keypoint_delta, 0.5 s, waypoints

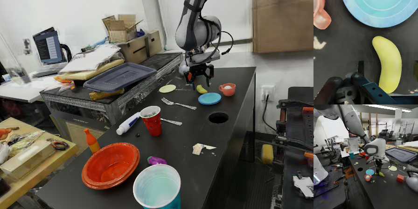R 128 404 850, 2 100 -2, -100 2 -6, 67. Camera 433, -11 47 88, 97 23 0

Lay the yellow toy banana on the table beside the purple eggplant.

R496511506491503503500499503
